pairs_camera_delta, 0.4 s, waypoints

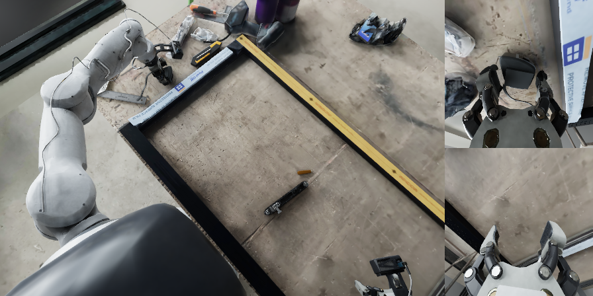R 428 378 724, -6 -8 99, 99 -15 5, 90. L -246 -306 1067, 20 23 95, 32 90 -28, 74. Camera 945, 0 -30 -95

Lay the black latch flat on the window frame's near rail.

R: position x=+0 y=+0 z=+0 grip=+1 | L: position x=+1 y=-8 z=-26 rotation rx=+0.0 ry=-0.1 rz=+0.0 grip=+1
